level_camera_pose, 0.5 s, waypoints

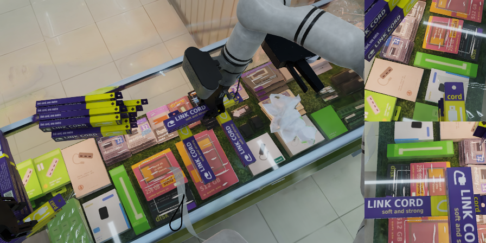R 56 685 340, -24 97 -11, -43 0 90, 26. L -320 642 82, 24 95 20, 64 0 -77, 42. Camera 743, 0 91 41, 100 0 0
R514671335476597489457500590026 L420660270524595520564500423042

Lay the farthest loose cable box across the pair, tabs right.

R514678335477597489457500590000 L422670272524595519562500421042
